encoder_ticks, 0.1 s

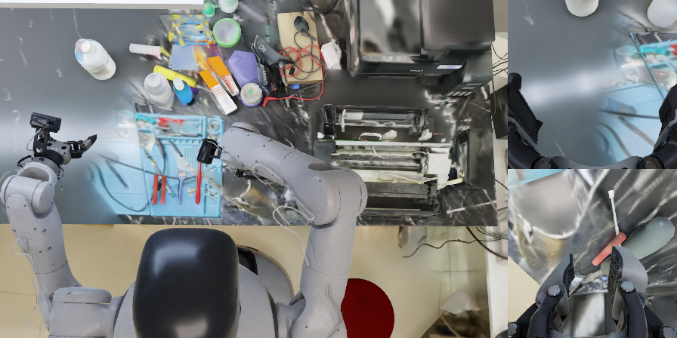R joints 34 -86 -55 -90 25 -12 46, 392 -72 84, -2 -2 -100, 97 -25 -2, 36. L joints 89 -67 -116 -116 51 -19 -67, 447 404 173, 77 -13 -62, -16 -99 1, 121. Camera 193 -103 1484, 13 0 -99, 4 -100 0
2433,1067,1426,1019,2328,1917,2566,36,3056,1283,724,729,2624,1826,1288,121

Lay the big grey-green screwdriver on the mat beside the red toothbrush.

2425,1101,1420,1026,2380,1972,2587,37,3056,1283,724,729,2624,1826,1288,121
